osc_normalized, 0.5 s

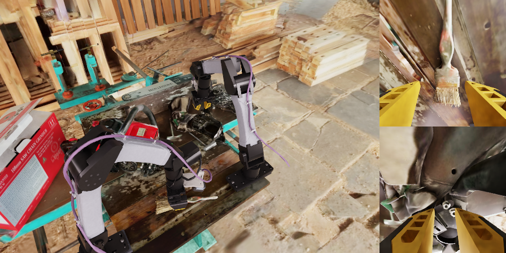R 422 -347 70, 12 -2 -99, -23 -97 -1, 31. L 47 -10 41, 1 -10 -99, -92 38 -5, 74. Camera -432 224 837, 65 -38 -66, -51 -86 0

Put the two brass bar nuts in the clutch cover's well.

[-0.018, -0.023, -0.072, 0.007, 0.042, -0.002, 0.35, -0.006, 0.029, -0.074, 0.057, 0.013, -0.001, -0.57]
